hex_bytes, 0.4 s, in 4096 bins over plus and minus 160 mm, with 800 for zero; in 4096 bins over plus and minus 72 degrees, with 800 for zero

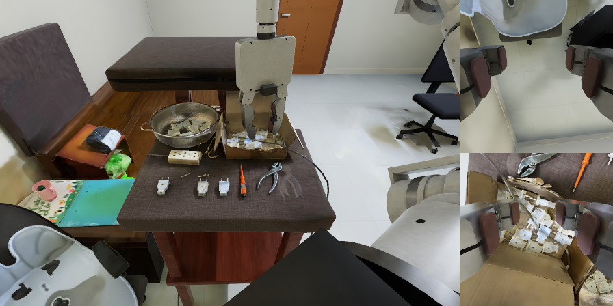R 107 415 599, 5 100 -6, -96 3 -28, 68. L -616 540 56, 4 100 -4, 99 -5 -10, 102. Base. Head -35 40. Camera 514, 0 65 76, 100 0 0

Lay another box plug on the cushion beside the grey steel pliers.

8DE6407EA79077C3AE7B08008008008008008000008008007FF800800
